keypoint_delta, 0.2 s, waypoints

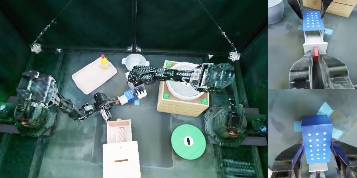R 10 892 382, 0 100 -1, 47 -1 -89, 47. L -85 906 332, 83 34 44, 47 0 -88, 7. Camera 927, 0 91 41, 100 -1 0

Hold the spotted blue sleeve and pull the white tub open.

R501502502521500461481500537 L483499490496501506503501493
